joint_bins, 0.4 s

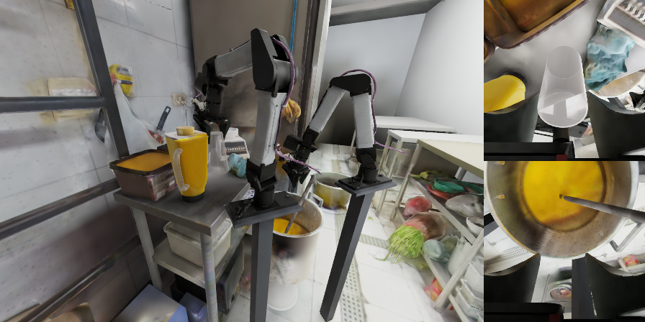R joints 34 106 37 -5 0 12, 216 -73 511, 22 15 -96, 38 -92 -6, 67. L joints 20 82 76 -64 2 -1, 268 322 763, 33 8 -94, 34 -94 4, 66. Camera -411 456 929, 88 -32 -36, -34 -94 0

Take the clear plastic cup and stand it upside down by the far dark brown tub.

130 198 168 114 143 41 179 131 134 115 146 131 132 74
